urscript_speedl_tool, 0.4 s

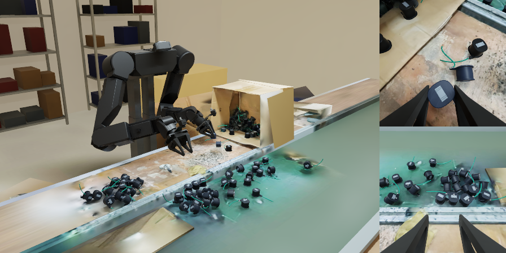R -13 574 1257, 56 53 -63, -74 -1 -67, 42. L 126 646 1641, 70 70 -13, -18 0 -98, 33. Camera 700, 0 34 94, 100 0 0

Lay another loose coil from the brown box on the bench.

speedl(in_tool([0.000, 0.000, 0.000, 0.00, 0.00, 0.00]), a=5) # right
rq_move(147) # right
speedl(in_tool([-0.038, 0.001, 0.018, 0.00, 0.01, -0.01]), a=5) # left
rq_move(255) # left
